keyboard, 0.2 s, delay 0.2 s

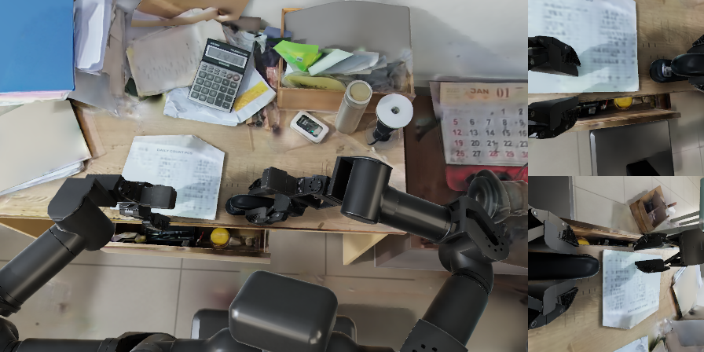R -29 1094 298, -70 71 8, 12 0 99, 38. L -240 1132 289, 35 94 4, -11 9 -99, 34. Camera 1147, 0 95 32, 100 0 0

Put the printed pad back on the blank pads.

R> x38 L> a1 r2 x34
